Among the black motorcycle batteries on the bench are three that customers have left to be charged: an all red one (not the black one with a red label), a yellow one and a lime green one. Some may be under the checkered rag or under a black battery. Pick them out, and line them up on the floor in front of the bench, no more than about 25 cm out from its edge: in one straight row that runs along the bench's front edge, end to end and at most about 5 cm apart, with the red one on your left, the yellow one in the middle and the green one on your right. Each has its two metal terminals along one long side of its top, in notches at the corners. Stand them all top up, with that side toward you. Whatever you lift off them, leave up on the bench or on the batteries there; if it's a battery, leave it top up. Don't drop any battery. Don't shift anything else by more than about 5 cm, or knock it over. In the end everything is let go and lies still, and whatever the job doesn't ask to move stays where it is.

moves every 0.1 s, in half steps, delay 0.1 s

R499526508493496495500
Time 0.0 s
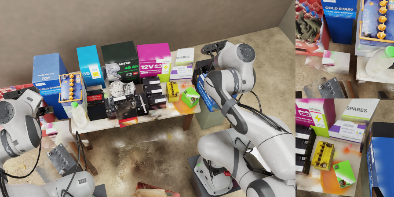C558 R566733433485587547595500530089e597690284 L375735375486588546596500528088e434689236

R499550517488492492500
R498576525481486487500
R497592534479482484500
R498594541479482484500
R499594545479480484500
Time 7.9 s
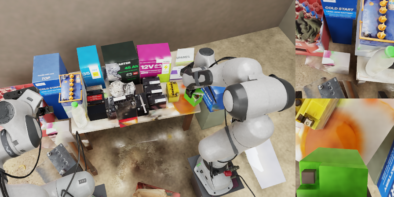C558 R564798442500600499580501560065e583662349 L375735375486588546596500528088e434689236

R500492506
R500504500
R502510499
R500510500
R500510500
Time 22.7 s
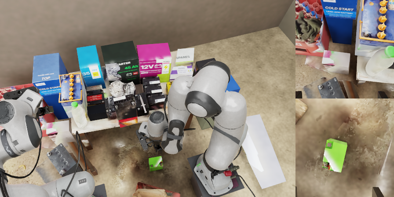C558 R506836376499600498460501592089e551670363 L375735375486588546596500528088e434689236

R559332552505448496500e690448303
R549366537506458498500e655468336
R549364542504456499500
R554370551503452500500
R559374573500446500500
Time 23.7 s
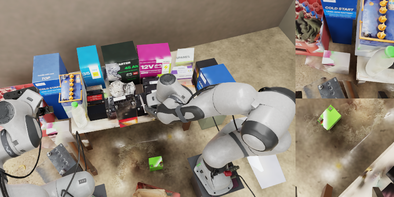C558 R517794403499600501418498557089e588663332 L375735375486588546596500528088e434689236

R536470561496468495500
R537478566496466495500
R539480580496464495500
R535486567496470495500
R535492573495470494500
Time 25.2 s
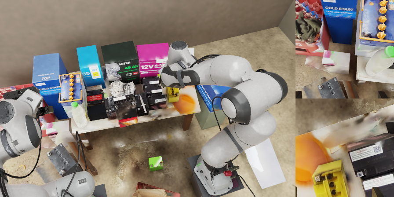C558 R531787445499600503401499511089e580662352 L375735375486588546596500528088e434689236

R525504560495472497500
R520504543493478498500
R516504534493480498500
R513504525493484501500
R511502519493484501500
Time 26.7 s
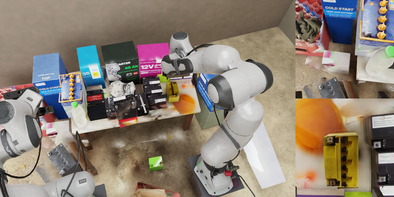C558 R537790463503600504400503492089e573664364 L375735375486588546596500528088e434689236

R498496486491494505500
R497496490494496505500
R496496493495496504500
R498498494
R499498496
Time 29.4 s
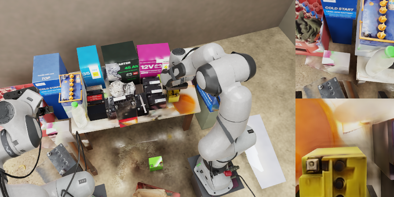C558 R536820460500600497400500490072e567673383 L375735375486588546596500528088e434689236

R501508507506506500460
R501508507506506500460
R501508507506506500460
R501508507506506500490
R501508507504506499490
R501508507504506499490
R501508507504506499490
R501488507504506499490
R501468507504506499490
R504440499504506499490
R508410488504506499490
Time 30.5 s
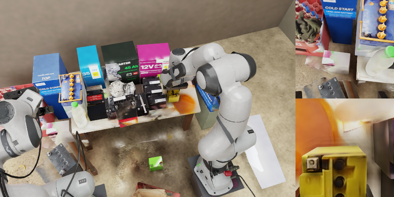C558 R536820461501600498401500490068e567672382 L375735375486588546596500528088e434689236

R513382476504508499490
R520356462504508499490
R519348460504508499490
R519350460506508500490
R513380468506508500490
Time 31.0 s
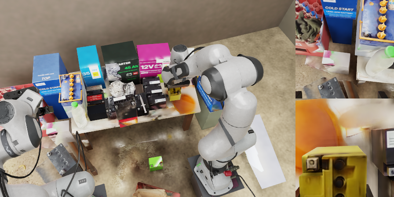C558 R538807457501600499401501490068e570668374 L375735375486588546596500528088e434689236

R509410477504508502490
R506434485503508500490
R502448490501508502490
R500452494501508502490
R500450497501508502490
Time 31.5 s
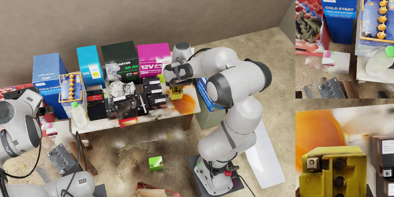C558 R539802455501600499401501490068e573665366 L375735375486588546596500528088e434689236

R497452500503508500490
R496458501504506502490
R494470502504506502490
R496486501
hold
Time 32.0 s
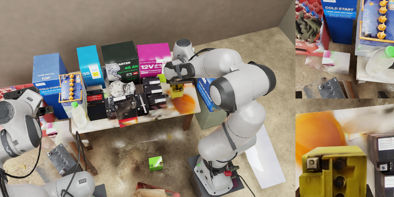C558 R540795455501600501400501492068e574664362 L375735375486588546596500528088e434689236

R499510498
R497512500
R497510503
R495506507
R494504508
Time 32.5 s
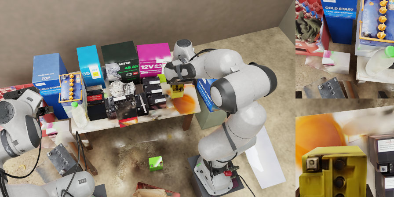C558 R540795454501600500400501493068e574663361 L375735375486588546596500528088e434689236

R495504510
R495504510
R495502510
R495500510
R496500508
R497498505
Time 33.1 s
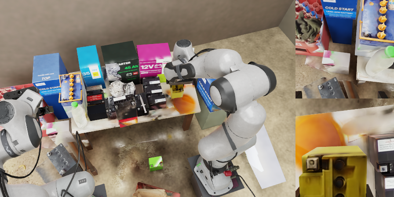C558 R540796454501600500400501493068e574664361 L375735375486588546596500528088e434689236

hold
hold
hold
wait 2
R493500470498506501490
R484500440498514501490
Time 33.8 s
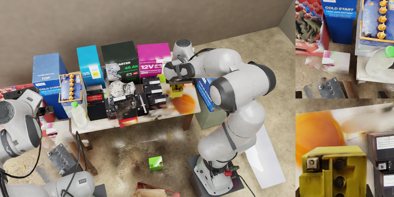C558 R539796455501600501400501493068e574664361 L375735375486588546596500528088e434689236

R485500442499514498490
R484498422500518497490
R486492409502522499490
R486490397503526500490
R493488411503520500490
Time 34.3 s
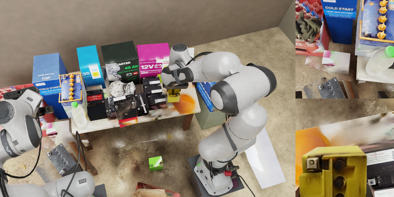C558 R534797445501600498400501503068e574663358 L375735375486588546596500528088e434689236

R494486409504522499490
R492488407504524499490
R489488400504528499490
R493490417506522500490
R493490414506522500490
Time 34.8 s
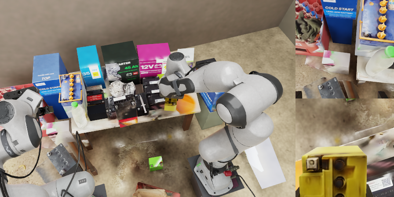C558 R530797430501600498401501516068e576662347 L375735375486588546596500528088e434689236

R495490413506524500490
R491490406506526500490
R494490421504522499490
R493496420504522499490e537508429
R489500418504524499490e537508435
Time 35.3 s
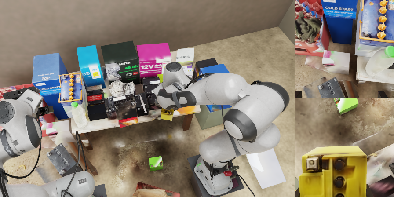C558 R525797416501600498404501528068e579662337 L375735375486588546596500528088e434689236

R484504409504528499490
R488502427504522499490
R485510429506522500490
R482516432506524500490
R475524427506528500490
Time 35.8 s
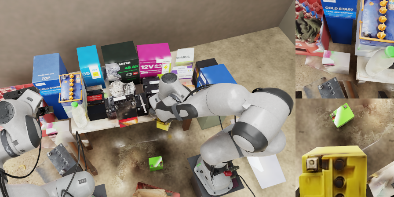C558 R520799401501600498409502541068e582663331 L375735375486588546596500528088e434689236

R481520443506522500490
R476528447504522499490
R472534451504524499490
R462546446504526499490
R470540455503522500490
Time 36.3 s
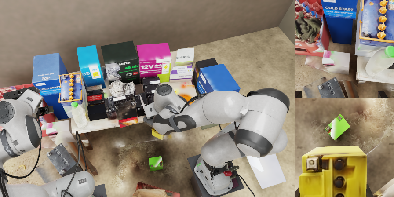C558 R514804390501600499415501553068e581663330 L375735375486588546596500528088e434689236

R465550456502522499490
R462558461500524500490
R455566459500528500490
R463556468500522500490
R458560472499522498490
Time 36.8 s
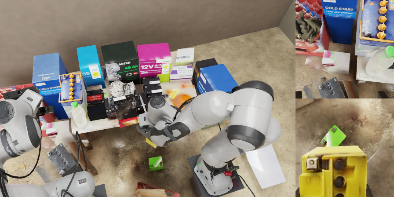C558 R506813381500600500423500564068e573662336 L375735375486588546596500528088e434689236

R454564479499522498490
R445572478500526500490
R455562481498520501490
R452568475496522501490
R450572469496524501490
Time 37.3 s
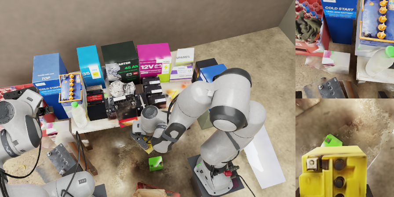C558 R499823376501600501432500574068e561664351 L375735375486588546596500528088e434689236

R445580468496526501490
R456568469496520501490
R458574465496520501490
R459578464497520500490
R459584464500522500490
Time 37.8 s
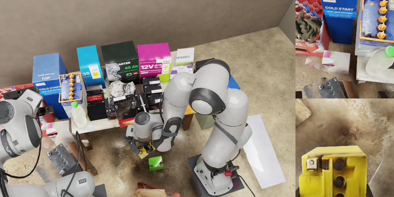C558 R490834372501600500444501583068e549672367 L375735375486588546596500528088e434689236

R469570469500518500490
R474576469500518500490
R477580472500520500490
R478590474500522500490
R489574478500516500490
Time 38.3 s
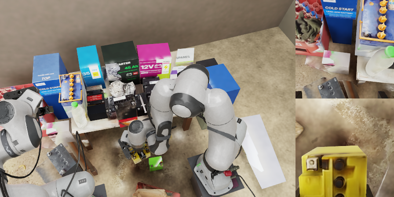C558 R482847368501600500456501590068e533682369 L375735375486588546596500528088e434689236

R495580478499516498490
R499586480499518498490
R500594482500522500490
R506578485500518500490
R511584485500518497490e442572484
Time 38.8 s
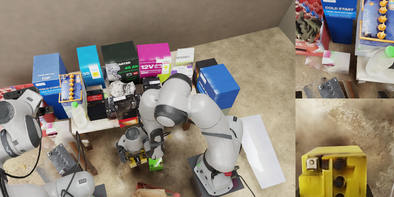C558 R477861366500600500467500595068e520694367 L375735375486588546596500528088e434689236

R517588486500520497490
R519594492499522498490
R523578493499516498490
R528582492499510498490
R528588492
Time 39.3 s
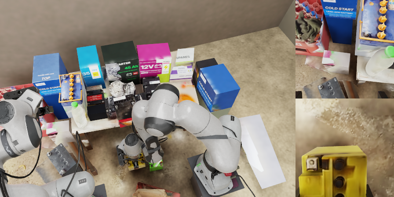C558 R475876365500600500479500598068e510708364 L375735375486588546596500528088e434689236

R528596492
R528578492
R530576493
R532568494
R533562496
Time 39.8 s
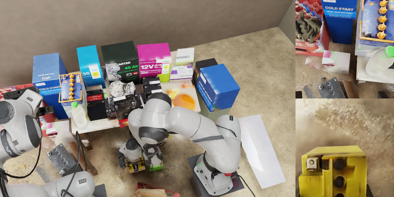C558 R475891365499600500480500598068e504721363 L375735375486588546596500528088e434689236

R533544496
R535538494
R535532494
R537528495
R540526495
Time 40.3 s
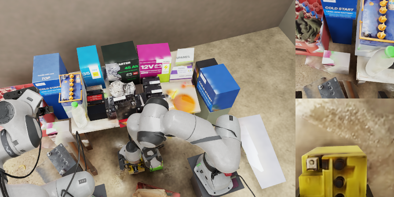C558 R474899365499600500480500598068e502730362 L375735375486588546596500528088e434689236

R542524494
R542524494
R542520494
R542518494
R542516494
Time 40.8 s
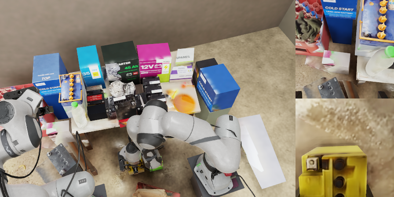C558 R474903365499600500480500598068e502734362 L375735375486588546596500528088e434689236

R542512494
R545508494
R545504494
R545502494
R545500494
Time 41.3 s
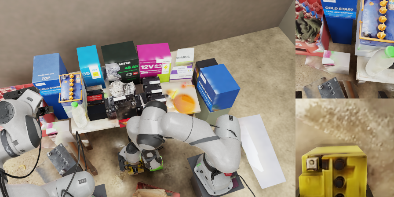C558 R473905365498600500480500598068e501736362 L375735375486588546596500528088e434689236

R545500494
R543498492
R538496492
R526496494
R517496496
R512496498
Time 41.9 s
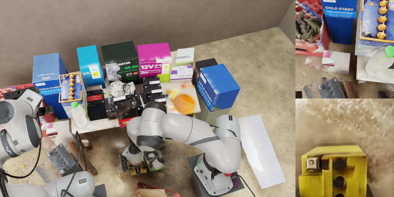C558 R478905364499600500481500598068e501736361 L375735375486588546596500528088e434689236

R507494499
R504496499
R500496500
R496496501
R494496502
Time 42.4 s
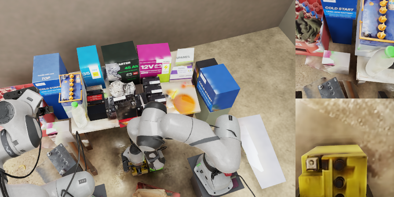C558 R480905364500600499481501598068e501736361 L375735375486588546596500528088e434689236

R493496504
R493496504
R493496504
R495498504
hold
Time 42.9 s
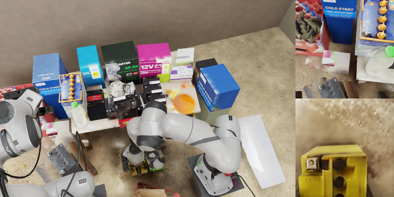C558 R479904364500600500480501598068e501735361 L375735375486588546596500528088e434689236

hold
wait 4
R499508498
R499512498
R499512498499500498521
R499512498499500498521
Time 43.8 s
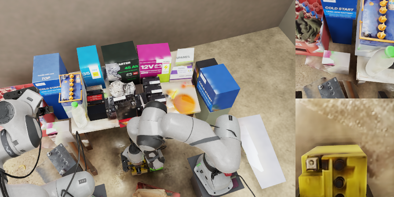C558 R479904364501600500480500598068e501735361 L375735375486588546596500528088e434689236

R497510497498500501521
R500512497500500500513
R510520494499500498505
R516524491
R515524493
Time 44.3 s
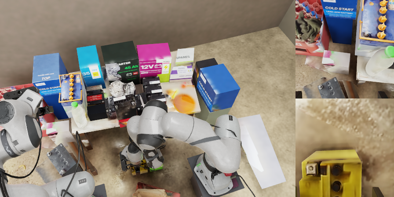C558 R477903365500600500480500598089e501734362 L375735375486588546596500528088e434689236

R512520495
R503516500
R494510502
R488504502
R488502502
